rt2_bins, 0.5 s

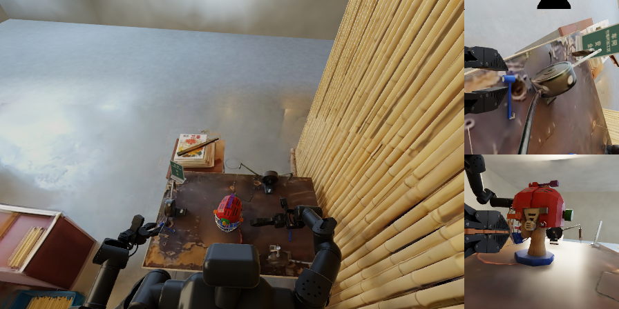R 427 -117 90, -11 99 -9, 5 -8 -100, 5. L 398 419 37, 62 -28 -74, -45 -89 -4, 31. Camera -99 -3 1261, 66 1 -75, 5 -100 2

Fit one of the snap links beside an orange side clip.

0 133 98 126 77 103 173 179 138 124 116 128 128 128 180
